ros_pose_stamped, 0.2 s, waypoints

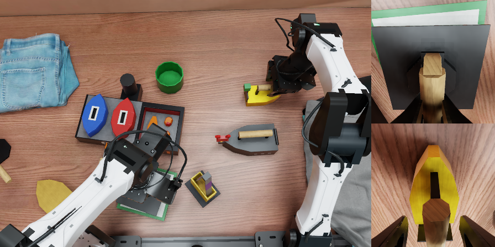R 436 -230 69, -3 27 -96, -100 -4 2, 50. L 156 143 78, -3 4 -100, -93 37 4, 17. Camera 25 31 893, 34 -1 -94, -3 -100 0
right_pose: {position: {x: 0.4361, y: -0.2300, z: 0.0692}, orientation: {x: -0.712, y: 0.688, z: 0.106, w: 0.089}}
right_gripper: {position: 0.0496}
left_pose: {position: {x: 0.1565, y: 0.1426, z: 0.0777}, orientation: {x: 0.560, y: -0.828, z: -0.027, w: 0.000}}
left_gripper: {position: 0.0167}

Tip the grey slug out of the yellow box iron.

right_pose: {position: {x: 0.4362, y: -0.2299, z: 0.0692}, orientation: {x: -0.712, y: 0.688, z: 0.106, w: 0.088}}
right_gripper: {position: 0.0494}
left_pose: {position: {x: 0.1530, y: 0.1387, z: 0.0733}, orientation: {x: 0.571, y: -0.821, z: -0.009, w: 0.000}}
left_gripper: {position: 0.0000}
